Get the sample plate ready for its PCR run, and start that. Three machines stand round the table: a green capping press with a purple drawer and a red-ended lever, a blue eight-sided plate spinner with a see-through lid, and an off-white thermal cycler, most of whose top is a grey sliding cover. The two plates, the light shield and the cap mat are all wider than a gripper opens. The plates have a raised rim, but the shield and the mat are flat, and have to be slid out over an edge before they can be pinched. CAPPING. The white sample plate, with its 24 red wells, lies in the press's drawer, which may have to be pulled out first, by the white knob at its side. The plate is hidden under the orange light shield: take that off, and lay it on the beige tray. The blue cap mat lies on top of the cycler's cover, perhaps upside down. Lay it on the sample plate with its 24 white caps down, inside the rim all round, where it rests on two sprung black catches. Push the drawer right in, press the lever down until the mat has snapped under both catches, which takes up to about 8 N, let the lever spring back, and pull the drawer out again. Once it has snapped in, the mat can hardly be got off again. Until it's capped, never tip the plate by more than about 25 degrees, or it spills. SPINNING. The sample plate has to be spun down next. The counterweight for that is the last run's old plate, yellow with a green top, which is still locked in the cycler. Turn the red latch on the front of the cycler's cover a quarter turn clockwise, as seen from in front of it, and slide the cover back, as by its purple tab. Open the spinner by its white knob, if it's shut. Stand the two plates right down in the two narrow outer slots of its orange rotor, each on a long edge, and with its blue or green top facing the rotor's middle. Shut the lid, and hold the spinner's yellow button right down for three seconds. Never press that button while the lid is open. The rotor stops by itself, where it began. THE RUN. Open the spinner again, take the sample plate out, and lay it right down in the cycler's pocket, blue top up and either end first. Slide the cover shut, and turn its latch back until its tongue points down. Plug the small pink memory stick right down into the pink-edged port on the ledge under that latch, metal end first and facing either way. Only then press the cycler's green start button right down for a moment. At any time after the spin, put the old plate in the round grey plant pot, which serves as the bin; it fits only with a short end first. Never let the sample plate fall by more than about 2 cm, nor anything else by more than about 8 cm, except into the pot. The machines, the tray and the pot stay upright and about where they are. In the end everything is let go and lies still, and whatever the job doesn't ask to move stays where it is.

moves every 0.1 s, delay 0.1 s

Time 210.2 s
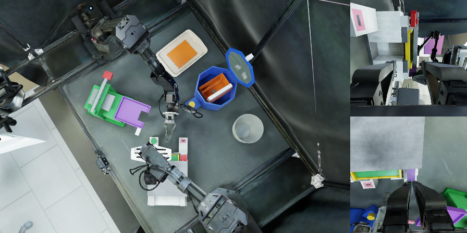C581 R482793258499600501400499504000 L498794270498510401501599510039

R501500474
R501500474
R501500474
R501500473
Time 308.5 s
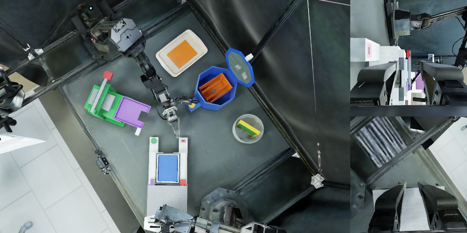C581 R496786185498591458400499504021 L509793274539500408500600500032

R504514498
R504514498
R504514498
R504514498
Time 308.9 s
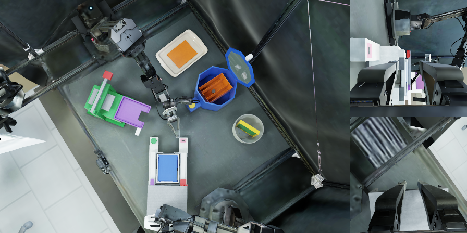C581 R495790185498591458400499504021 L509793274539500408500600500032

R504514499
R504509498
R504506499
R505503507
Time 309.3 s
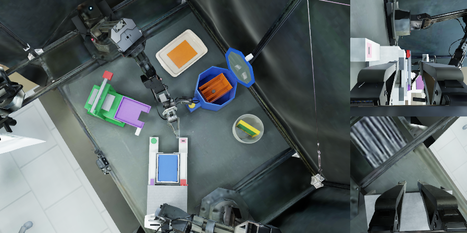C581 R495793185498591458400499504021 L509793274539500408500600500032

R505503516
R504502524
R504503528
R503502530
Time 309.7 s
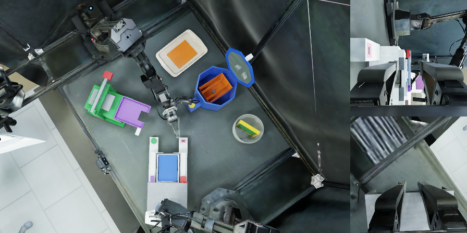C581 R496793189498590457400499503021 L509793274539500408500600500032

R503502530
R503501530
R502501530
R502501530
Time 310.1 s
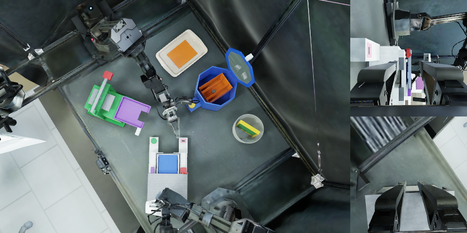C581 R496794198498590457400500503021 L509793274539500408500600500032

R502501530
R502501530
R503501530
R503501521
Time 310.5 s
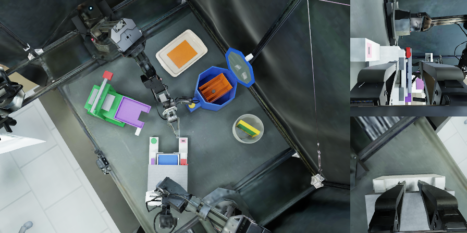C581 R496794206499590457400500503021 L509793274539500408500600500032

R503501520
R503501519
R502500520
R503500515
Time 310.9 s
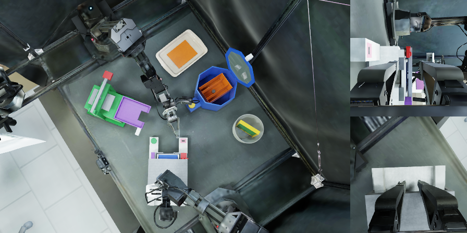C581 R496794212499590457400500503021 L509793274539500408500600500032

R503501513
R503501512
R503500513
R503500514
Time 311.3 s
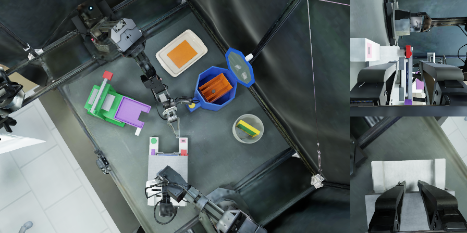C581 R496794216499590457400500503021 L509793274539500408500600500032

R503500514
R502500513
R503501510
R502500507
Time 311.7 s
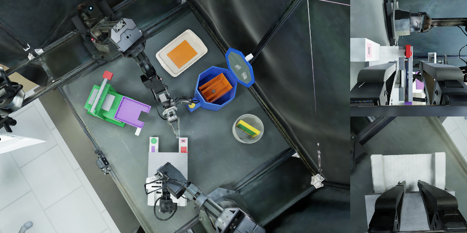C581 R497794218499590457400500503021 L509793274539500408500600500032

R502500506
R503500506
R503500506
R503500506
R502500506
R503500506
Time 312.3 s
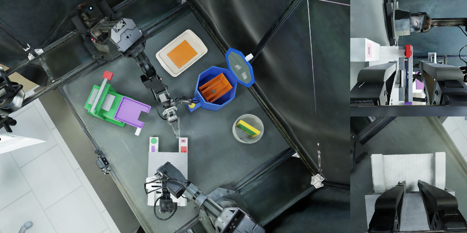C581 R497794218499590457400501502021 L509793274539500408500600500032

R502500505
R502500505
R503500506
R502500505
R502500505
R502500505 L503500491
R502500505 L506500483
R502500505 L507500480
R502500505 L506499480
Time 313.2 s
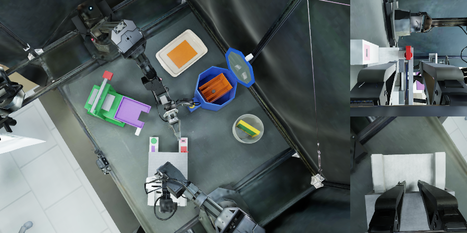C581 R497794218499590457400500502021 L510793271539500408501600500032

R502500505 L507500484
R502500506 L505499487
R502500505 L505499490
R502500505 L504499491
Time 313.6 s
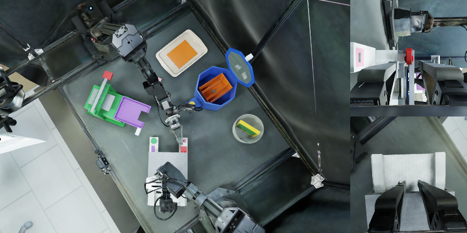C581 R497794218499590457400500502021 L512794266539500408500600500032

R502500505 L504498490
R502500505 L504498490
R502500505 L503499492
R502500505 L501498495
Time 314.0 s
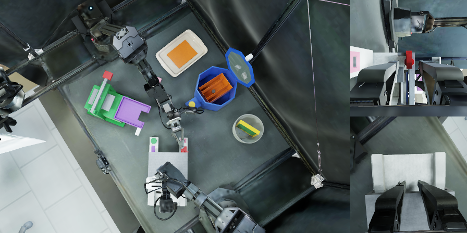C581 R497794218499590457400500502021 L513794263539500408500600500032

R502500506 L501498497
R502500506 L501497498
R502500505 L501498498
R502500506 L501498499499500500475
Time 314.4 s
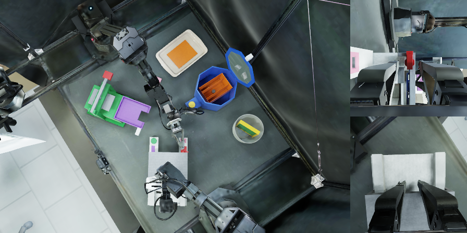C581 R497794218499590457400500502021 L513794262539500408500600500032

R502500505 L500498499499500500475
R502500505 L500499499500500500487
R502500506
R502500506
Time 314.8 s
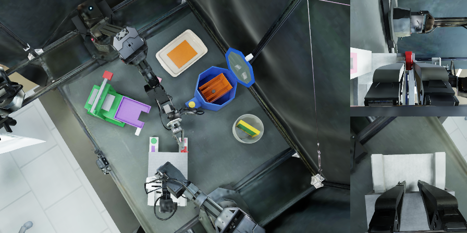C581 R497794218499590457400500502021 L514794262539500408500600500009

R502500505
R502500505 L500500500500499508500
R502500505 L500499501500499516500
R502500506 L500499501501499521500
R502500505 L499499502502499521500
R502501506 L499499502502499521500
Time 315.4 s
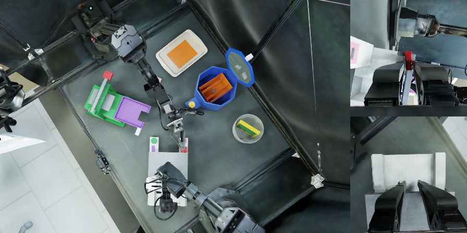C581 R497794218499590457400501502021 L514793262539507408480598499009

R502501506 L499499502502499521500
R502501506 L500499502502500521500
R502501506 L499499502502500521500
R502501505 L499499502502500521500
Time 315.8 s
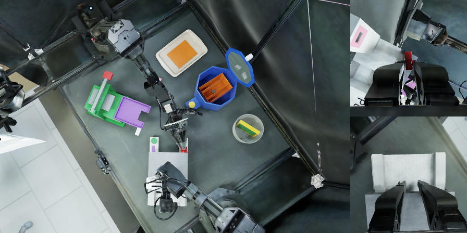C581 R497794218499590457400501502021 L514793262537519409453588499009

R502500505 L499499502502500521500
R502500505 L499500502503500520500
R502501506 L499499502503501519500
R502501506 L499500502503501519500
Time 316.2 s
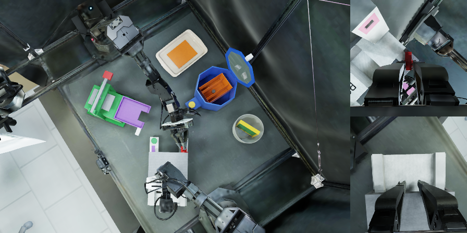C581 R497794218499590457400501502021 L514793262531528409432573499009

R502501505 L499499501502501518500
R502500505 L499499502502501517500
R502501506 L499498502502501516500
R502501506 L499498501503501517500
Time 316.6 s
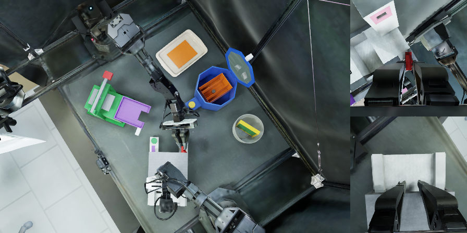C581 R497794218499590457400501502021 L514793262522537410414550500009

R502501505 L499498501502501517500
R502501505 L499499502502501518500
R502501505 L499499501502501519500
R502501504 L499499500501502520500
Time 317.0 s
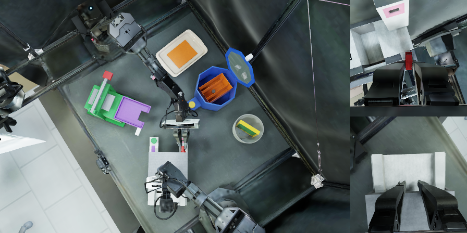C581 R497794219499590457400500503021 L513793262512544411404528501009

R502501504 L500498500501502520500
R502501504 L499499500501501521500
R502501504 L499499500501501522500
R502501504 L500499500500501514500
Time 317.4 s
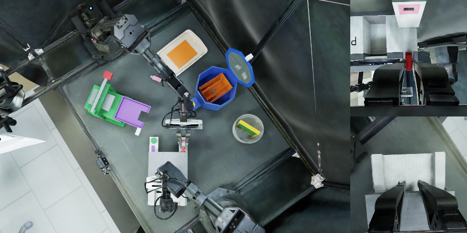C581 R497794219499590457400500503021 L513793262499546411400501501009

R502501504 L500499500500501506500
R502501504
R502501504 L499498500
R502501504
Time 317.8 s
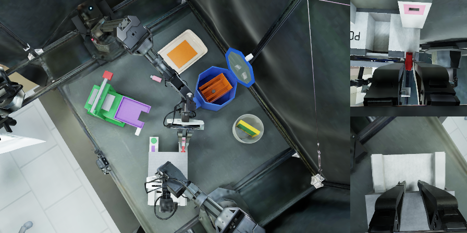C581 R497794219499590457400500503021 L513793262495547412400494503010

R502501504
R502501504
R502501504
R502501504
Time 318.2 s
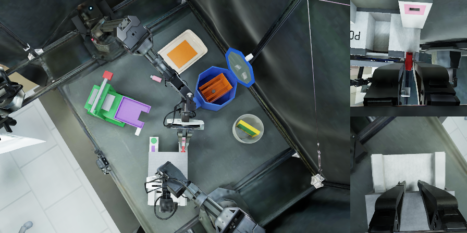C581 R497794219499590457400500503021 L513793262495547412400493503010

R502501504
R502501504
R502501504
R502501504
R502495498 L500499500500500500516
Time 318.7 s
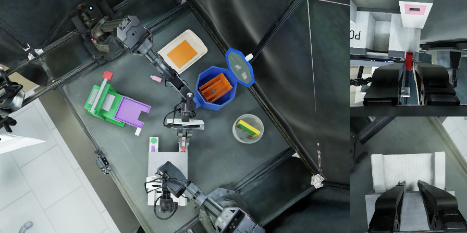C581 R497794219499590457400500503021 L513793262494547412400493503010

R502489492 L500499499500500500516
R503475495502500500540 L501499499500500499511
R504464497503500500540 L503500500
R503468498502499500531 L503500500
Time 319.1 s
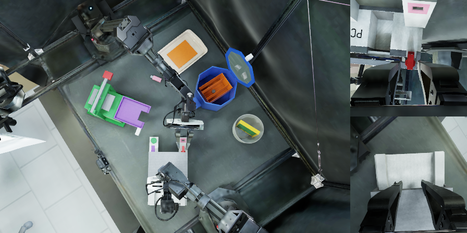C581 R498789220499591460400501504044 L513793262493546412400491503025

R510474506506498500511 L502498505
R516476515510498500500 L501496509
R519477520512499500500 L501494512
R521480523513499499500 L501490518
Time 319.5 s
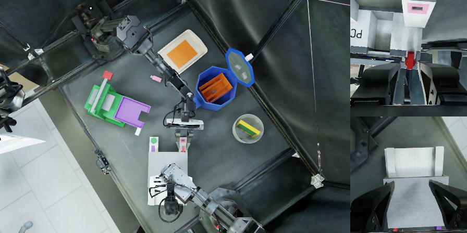C581 R502780224500595468400501502064 L512792263493546412400492503025

R522482525514498499500 L502489525
R521484525514498499500 L503490527
R520487525514498500500 L496495533503502497517
R520491526514498500500 L488499539506505495517
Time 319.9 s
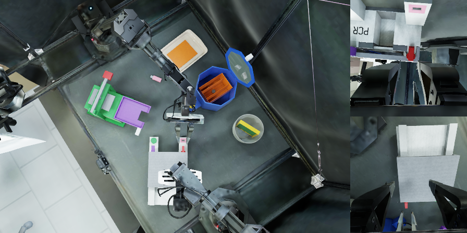C581 R510774234502599485400502502064 L512789269493546412400492504029

R521493526514498499500 L484501542507507494509
R521499524513498499500 L482502542507508494500
R522504523513497499500 L480505543507508494500
R522507523513497499500 L479506543507508494500
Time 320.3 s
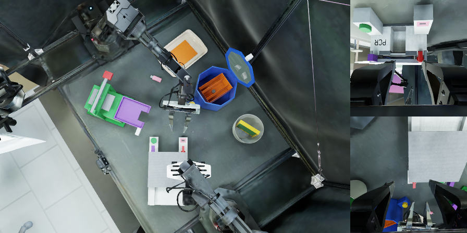C581 R518772245502600504400502501064 L507789281489553416401499512042

R515507514508498498500 L486505532505505496500
R514511514508498498500 L485506532505505497500
R517515517510498499500 L483507536505507496500
R520518522512498499500 L480508541506508495500
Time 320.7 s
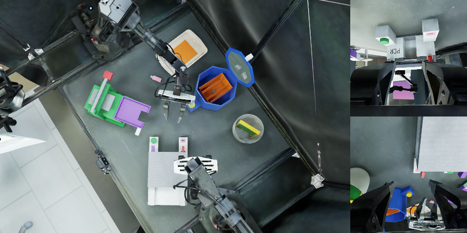C581 R524773253503598517400503500064 L501789292486559420402505520042

R515514515508499499500 L486507532505505496500
R514517514508498499500 L485508532505506496500
R515521517510497499500 L481509536506509495500
R518526521512498499500 L479510542507510495500
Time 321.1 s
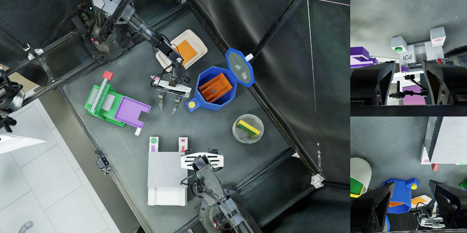C581 R531778261504595530400504499064 L496790303484564425405511529042

R513520514508498499500 L485508532505507497500
R512521513507498499500 L484509532505507497500
R514526515508497498500 L481510536506510495500
R515529517509498498500 L480511540507511495500
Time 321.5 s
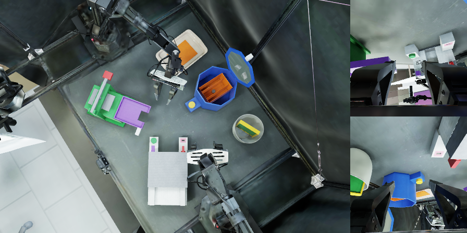C581 R536784268504590543400505499064 L491791313481569430410515540042

R516530518510498499500 L481511540507512495500
R515532519510497499500 L481512539507514494500
R513527515508498499500 L484511532506512496500
R505518505504498499500 L485511531506514496500
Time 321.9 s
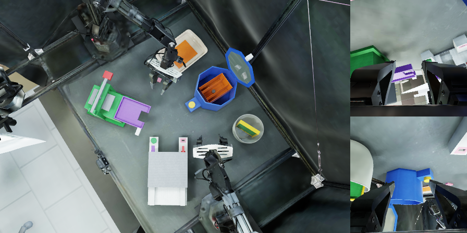C581 R543793277505583555400507500064 L486793325477575438419520555042

R499510498 L485512533507517495500
R497507495 L485512532508519495500
R497506495 L487512529508520495500
R497505495 L490512525507521496500
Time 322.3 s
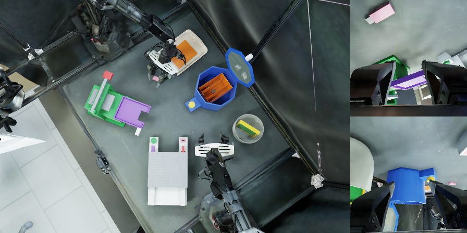C581 R545795278506581558400508499064 L482795333473581448431522569042

R496506494 L493510521507521496500
R497504495 L497509517506522496500
R498503497 L498510514506522496500
R499501498 L498511512507523497500
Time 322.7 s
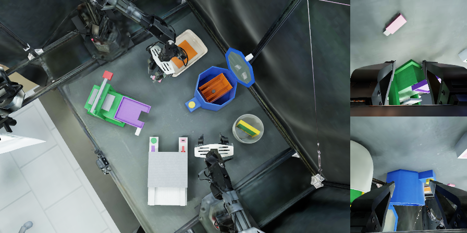C581 R544796277506582557400508498064 L480797341467587463455521587042

L499511510507522498500
L501511508507523498500
L502510508506523498500
L503510506506523498500
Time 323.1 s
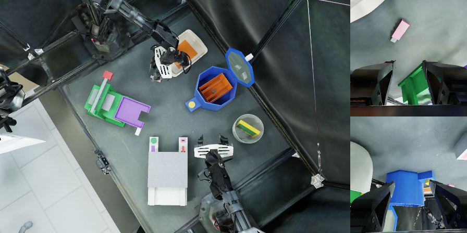C581 R544796277505582557400508498064 L480798343464591478481516597042

L504510506506522499500
L504510505507523499500
L505510504507523499500
L505509503507523499500
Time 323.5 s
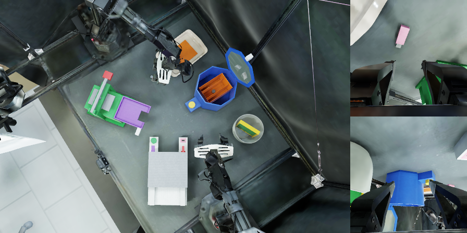C581 R544796277505582557400508498064 L482800344463593493508511599042

L506509503507523499500
L505513503507520500500
L506517503506517500500
L504519503505510500500
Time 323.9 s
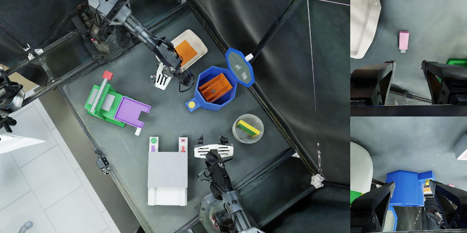C581 R544796277505582557400508498064 L483802344465593508533504594042

L502518503503505500500
L501516503
L500515503
L499515505
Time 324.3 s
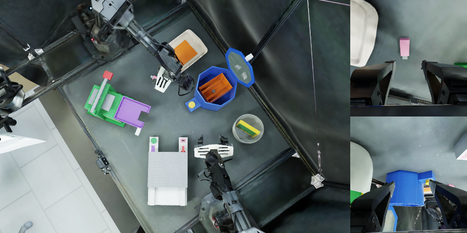C581 R544796277505582557400508498064 L485806343467594512538502592042

L497515506502502502500
L497515506502502502500
L496513506502501502500
L496510506502501502500
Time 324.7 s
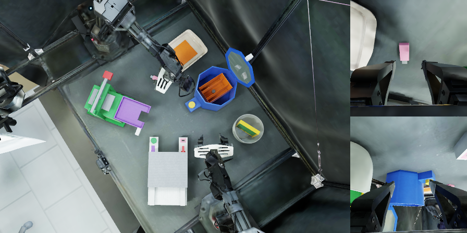C581 R544796277505582557400508498064 L485809343468594511539502592042

L495508506503501503500
L495507506503501503500
L496507506502501502500
L496507505
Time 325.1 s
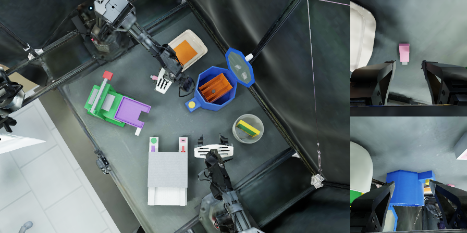C581 R544796277505582557400508498064 L485809343467594512539502592042

L496505505
L498504504
L499502502
hold
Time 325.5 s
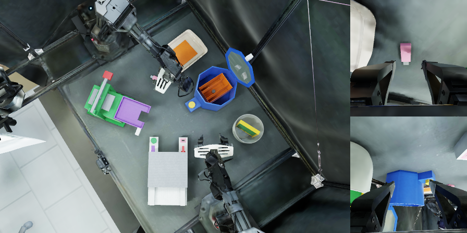C581 R544796277505582557400508498064 L484811344466593513539501592042

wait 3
L500506501
L500511501
L500510501
L500509500
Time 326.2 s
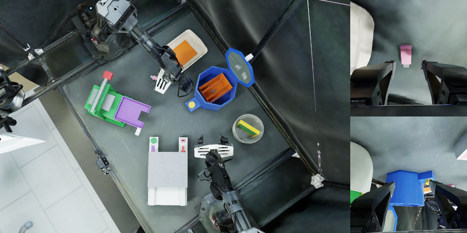C581 R544796277505582557400508498064 L484813344466593514540501592042

L500508500
L500509500
L500507500
L500507500
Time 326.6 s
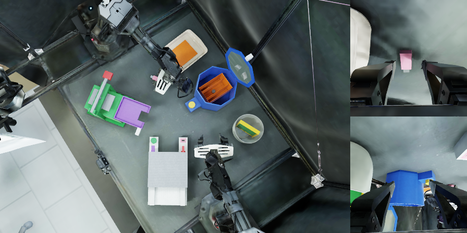C581 R544796277505582557400508498064 L484816344466593514540501592042

L500507500
L501506500
L500504501
L500504501
